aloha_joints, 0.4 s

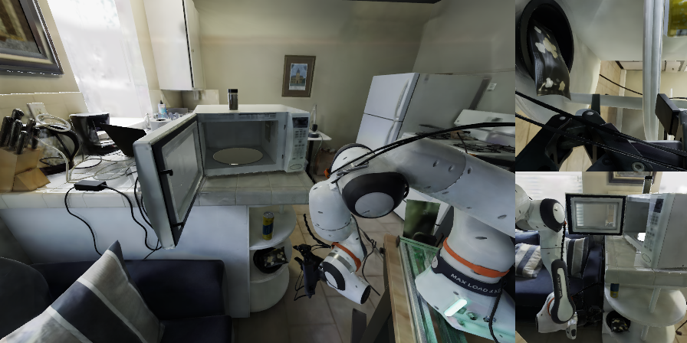R joints 23 70 -10 -128 -140 103 -67, 478 -89 237, 84 -44 -33, 25 -22 94, 56. Camera 323 587 982, 45 -79 -41, -86 -50 2
[0.396, 1.217, -0.173, -2.238, -2.450, 1.801, -1.163, 0.64]

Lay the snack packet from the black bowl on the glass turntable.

[0.416, 1.386, -0.203, -2.118, -2.459, 1.777, -1.249, 0.64]
